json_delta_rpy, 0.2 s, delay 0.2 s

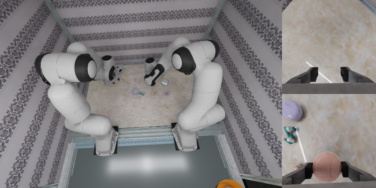R 456 -82 63, 1 -4 -100, 97 -24 2, 50. L 448 234 122, 0 0 -100, 65 -76 0, 47. Camera -191 -2 981, 49 1 -87, -5 -100 -5

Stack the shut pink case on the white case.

{"right": {"position": {"x": 2.5, "y": -25.2, "z": 1.6}, "rotation": {"roll": -0.2, "pitch": 0.1, "yaw": -0.2}, "grip": 0.60}, "left": {"grip": 0.62}}
